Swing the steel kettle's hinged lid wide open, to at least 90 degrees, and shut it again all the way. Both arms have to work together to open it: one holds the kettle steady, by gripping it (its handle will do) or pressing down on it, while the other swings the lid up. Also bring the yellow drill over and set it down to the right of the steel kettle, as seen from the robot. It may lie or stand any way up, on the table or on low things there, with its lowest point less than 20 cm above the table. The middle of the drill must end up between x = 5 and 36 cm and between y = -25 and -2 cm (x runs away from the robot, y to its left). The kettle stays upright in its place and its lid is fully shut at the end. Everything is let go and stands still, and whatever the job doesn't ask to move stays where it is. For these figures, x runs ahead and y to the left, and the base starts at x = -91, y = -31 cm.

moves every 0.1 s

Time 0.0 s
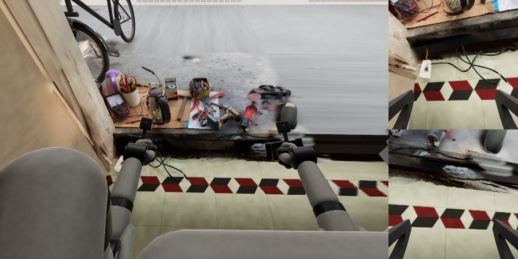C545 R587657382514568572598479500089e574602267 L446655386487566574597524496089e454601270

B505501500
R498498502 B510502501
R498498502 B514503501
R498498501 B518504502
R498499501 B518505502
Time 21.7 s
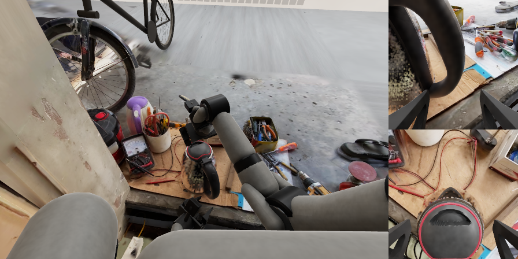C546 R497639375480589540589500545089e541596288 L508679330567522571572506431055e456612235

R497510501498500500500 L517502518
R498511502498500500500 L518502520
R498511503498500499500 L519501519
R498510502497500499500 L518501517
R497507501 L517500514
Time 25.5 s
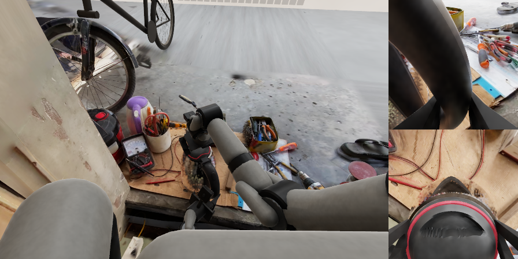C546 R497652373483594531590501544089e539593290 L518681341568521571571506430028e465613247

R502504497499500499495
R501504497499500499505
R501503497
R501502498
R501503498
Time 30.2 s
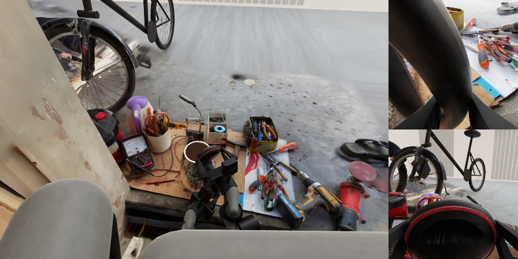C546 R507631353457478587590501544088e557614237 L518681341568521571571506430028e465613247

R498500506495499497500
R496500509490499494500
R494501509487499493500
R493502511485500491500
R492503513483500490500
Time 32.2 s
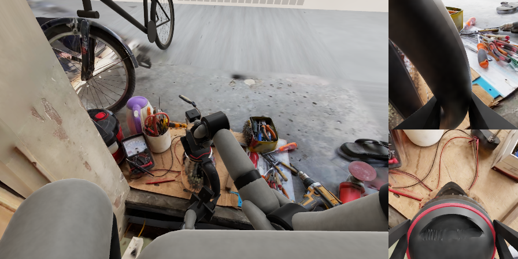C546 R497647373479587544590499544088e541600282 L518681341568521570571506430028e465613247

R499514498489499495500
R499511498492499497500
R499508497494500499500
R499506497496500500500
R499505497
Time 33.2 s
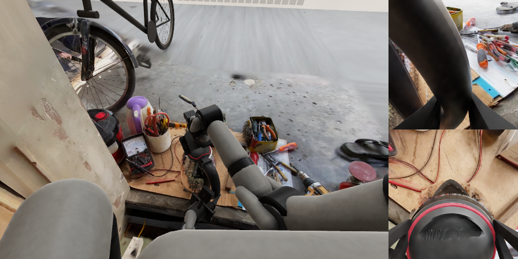C546 R497650373483592535590500544087e538595287 L519681340568521570571506430028e465613247

R500503498
R500503498
R500503498
R500503498
R500503498
R500503498
R500503498500500500514 L500501500500500500529
R500503498 L500501500500500500529
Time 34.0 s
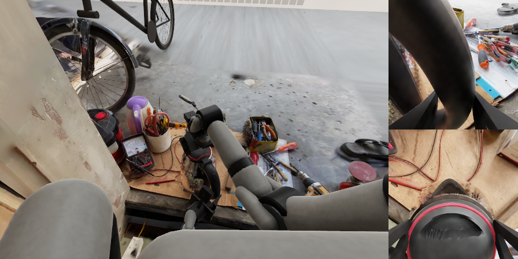C546 R497651372483593533590500544089e538596287 L518681341567521571572505431044e465613247

L501501499500501501520
R499498504 L502502499
R498497504 L502502498
R498497504 L502503497
R499498504 L501503498
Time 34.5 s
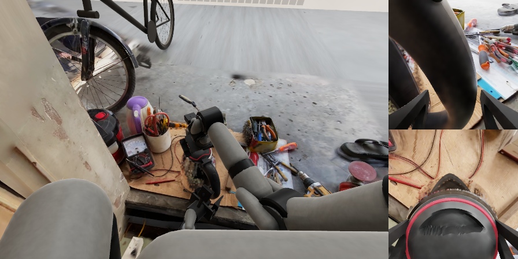C546 R497652372483593533590500544089e540596287 L518681341567521571572505430055e465613247

R499489503501497499500 L497501496
R500481502500493499500 L494500493
R512471498500488498500 L489499487
R525467496500485496500 L487499481
R547479490500482494500 L484496477
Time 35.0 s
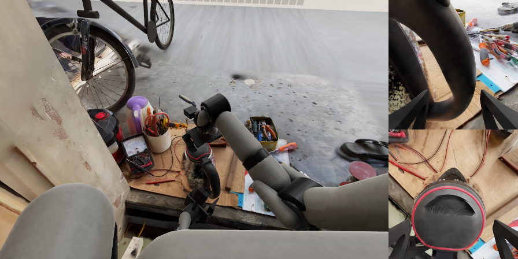C546 R501641369478593529579500561090e552592290 L513679337567521571572507431055e460613241

R563492486500480493500 L482495474
R574504483499480491500 L483495476
R574507484500480491500 L485496478
R569505485500480493492 L488495484
R569506485500480493492e562446489 L490496487
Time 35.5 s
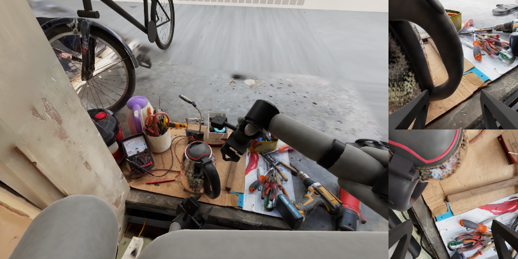C546 R531642359478596519551495586084e589576288 L507675328568521570571506430055e453610231

R569508484499479492500e552446485 L491498492
R570507485500479492500 L492498495
R569508487501480493500 L495499498
R566511483499480493500 L497500500
R566515481499479493500 L498502500
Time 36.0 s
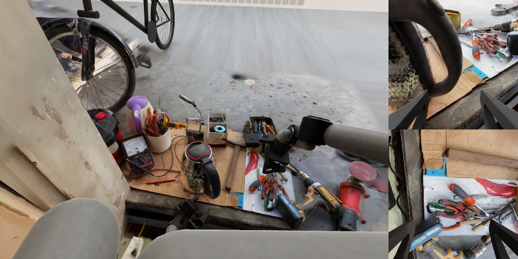C546 R560647350481598510514493599081e607556279 L505674326568521570570506429055e450609229

R568516482499480493500 L498501501
R568519482499480492500 L498501501
R565522480498480492500 L498501501
R561527478497479493500
R560529478497479494500
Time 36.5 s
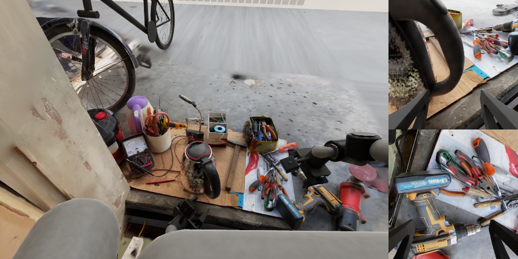C546 R591656341489599502475495597081e613551272 L504674326568521570571506430055e450609229

R552530483498482494500
R543531486499484495500
R527530491500487497500
R512529495500489498500
R501523499500492499500
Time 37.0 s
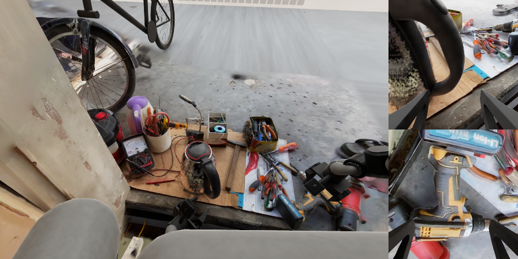C546 R609669335498600498453501588081e611557273 L504674326568521571571506430055e450609229

R499518501500494500500
R498509502500497500500
R499504502
R499502501
R499502502
R499502502
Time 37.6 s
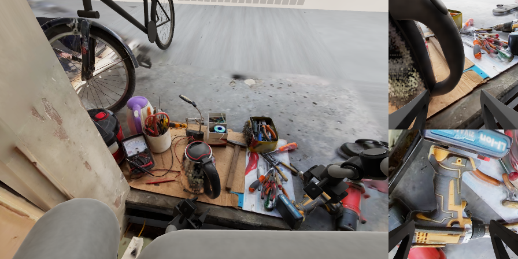C546 R608672335497600498449501586081e610560274 L504674326568521571571506430055e450609229

R499502501
hold
hold
hold
R500509495
R500516491
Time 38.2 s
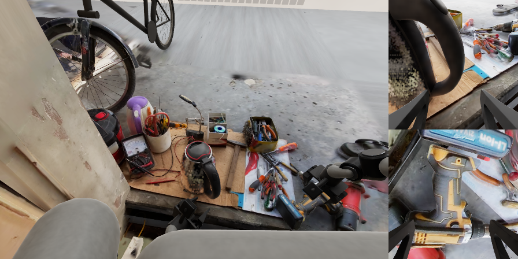C546 R608674335498600498449501586081e609562274 L504674326568521571571506430055e450609229

R499529489
R498537490
R495540493
R491540496
R491535499
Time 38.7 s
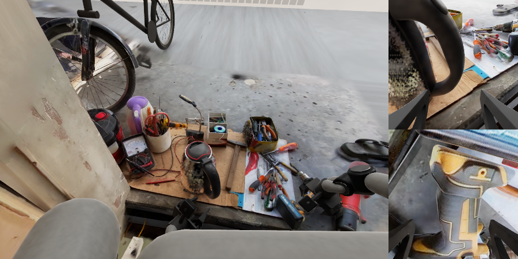C546 R610690332500600498450502586081e603573277 L504674326568521571571506430055e450609229

R490531499
R491523500
R492518500
R493512500
R494508500
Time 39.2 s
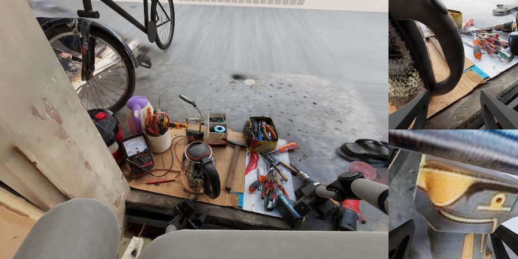C546 R609699332499600498450502586081e594582281 L504674326568521571571506430055e450609229

R494505500500499502460
R496503500500499501460
R497502499500499501460
R499502498500499501460
R499502498500500501460
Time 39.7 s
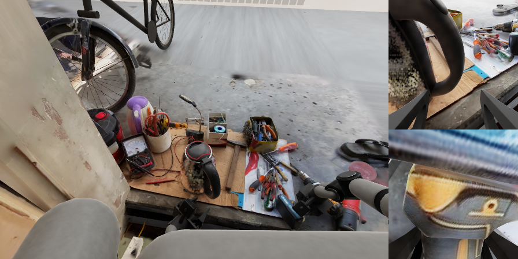C546 R608699332498600498449500586052e593582282 L504674326568521571571506430055e450609229

R499502497500500500460
R500502498
R498502498
R499502498
R499502498
R498502498
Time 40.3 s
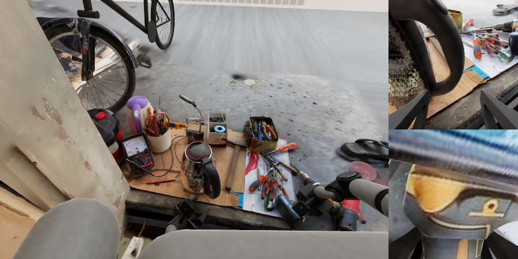C546 R608699332498600499449500586052e593582282 L504674326568521571571506430055e450609229

R498502499
R499502499
hold
hold
R499502499
R499502500
R499502500
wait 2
R501496500
R501491500
R500481501
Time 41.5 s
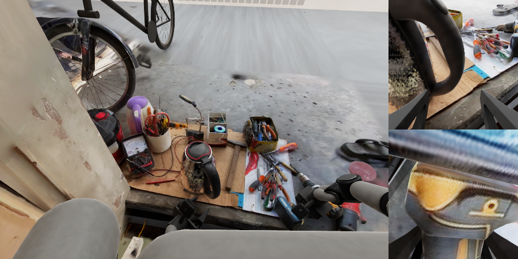C546 R606700328497600496449501586051e596580280 L504674326568521571571506430055e450609229

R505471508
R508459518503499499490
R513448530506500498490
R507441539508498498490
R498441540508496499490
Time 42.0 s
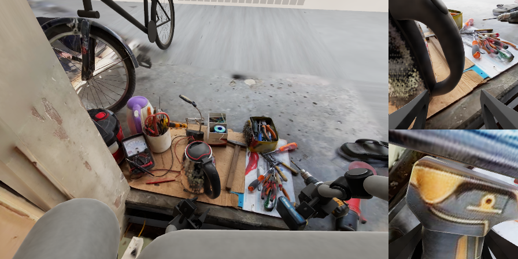C546 R603686326496600493445504583051e606569275 L504674326568521571571506430055e450609229

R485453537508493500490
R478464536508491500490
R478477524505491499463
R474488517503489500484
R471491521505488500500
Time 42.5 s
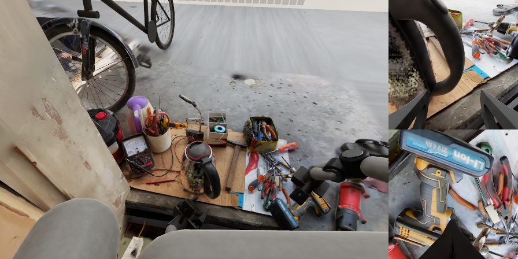C546 R593674337496600500432497573000e608561276 L504674326568521571571506430055e450609229

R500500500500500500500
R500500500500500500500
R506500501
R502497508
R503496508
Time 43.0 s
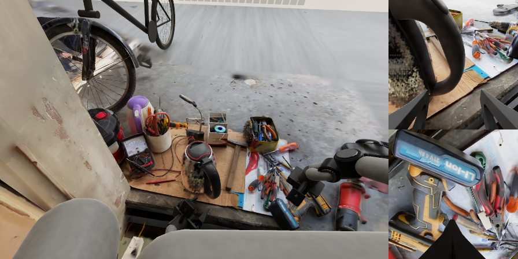C546 R590675336495600500430497571000e607562276 L504674326568521571571506430056e450609229

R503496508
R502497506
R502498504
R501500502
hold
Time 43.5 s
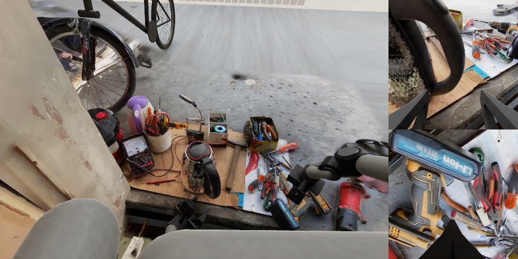C546 R590674337496600501430496571000e608561276 L504674326568521571571506430056e450609229

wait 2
R506501497501502503540
R511502492502503506540
R520503483504505511540
R531506474504508514540
R532507473503508513539
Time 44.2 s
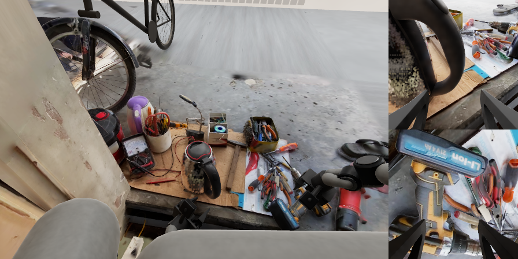C546 R597674333479597509437480575065e610561273 L504674326568521571571506430056e450609229

R527506476503507511525
R515503484502504508508
R511503488501503505500
R505502494501501503500
R504502496
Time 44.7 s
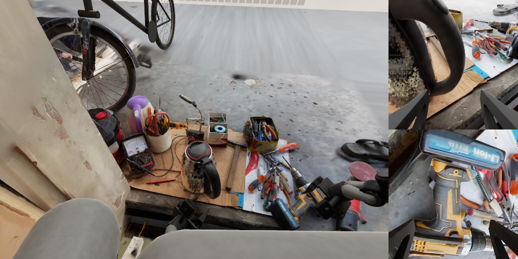C546 R603675327470594514444471577081e611562270 L504674326568521571571506430056e450609229

R502501497
R501501498
R501501498
R501501498
R502501498
R502501498
hold
